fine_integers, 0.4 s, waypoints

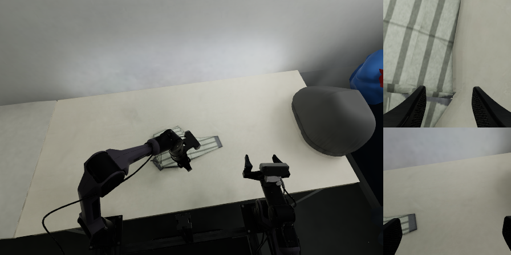R 175 -310 198, 95 -4 -29, -6 -100 -7, 100. L 253 -10 67, 7 -13 -99, -87 -49 0, 47. Camera -121 -36 968, 51 -3 -86, -8 -100 -2
17549,-31023,19803,-25078,1413,-18531,9980,25315,-976,6714,26466,-15434,1960,4677

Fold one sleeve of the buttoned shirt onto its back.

17549,-31024,19803,-25079,1413,-18531,9980,25109,-1346,6739,26367,-15548,1857,4589
